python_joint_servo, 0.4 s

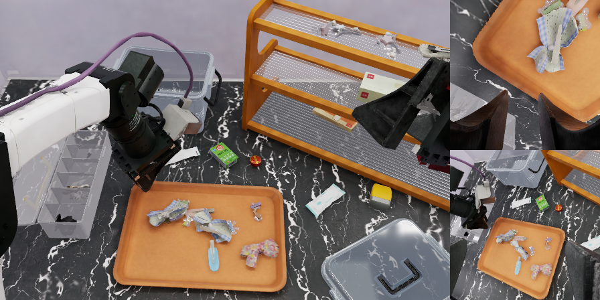R joints 5 47 63 -30 -21 27, 261 -205 362, 88 43 -21, 28 -82 -49, 92. L joints -23 111 90 -57 9 29, 355 148 98, 15 -22 -96, -79 -61 2, 27. Camera -115 -3 734, 65 0 -76, 1 -100 0
right.servo_j([0.085, 0.818, 1.106, -0.520, -0.369, 0.463])
right.gripper.move(0.092)
left.servo_j([-0.395, 1.934, 1.575, -0.989, 0.150, 0.505])
left.gripper.move(0.027)

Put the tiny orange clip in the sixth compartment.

left.servo_j([-0.564, 1.939, 1.609, -0.885, -0.057, -0.090])
left.gripper.move(0.028)
